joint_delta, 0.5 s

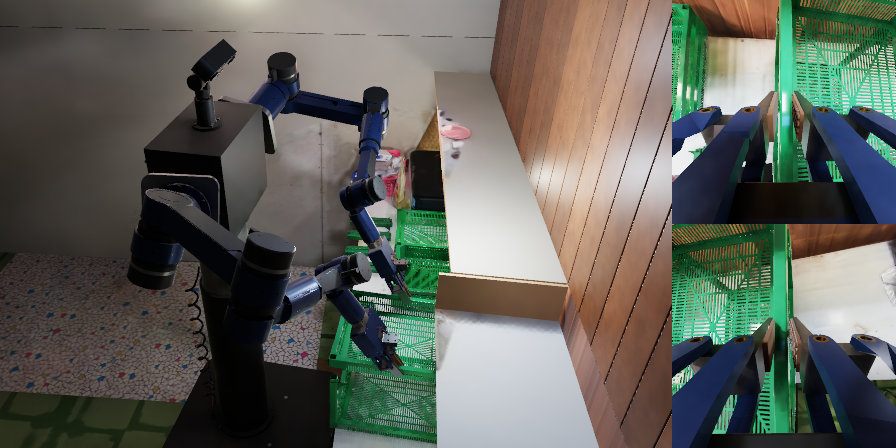R joints -14 42 -109 50 55 92, 470 -226 288, 49 13 -86, 2 -99 -13, 14. L joints 2 83 -79 124 -68 79, 464 27 291, 51 -8 -86, 4 -99 12, 14. Torso joints 203. Base. Camera 526 -1206 1366, -17 81 -56, 98 20 0

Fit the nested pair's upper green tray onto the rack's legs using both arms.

R492504510495493497486 L508507513506506504486 B500500500
